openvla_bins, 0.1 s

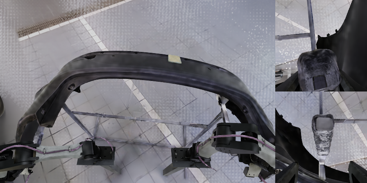R 548 313 823, 5 8 100, -99 -8 6, 62. L -638 376 972, -4 -23 97, -99 -9 -7, 43. Camera 2097, -2 -52 -85

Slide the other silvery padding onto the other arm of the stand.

128 128 128 128 128 128 178 127 126 128 128 129 129 0
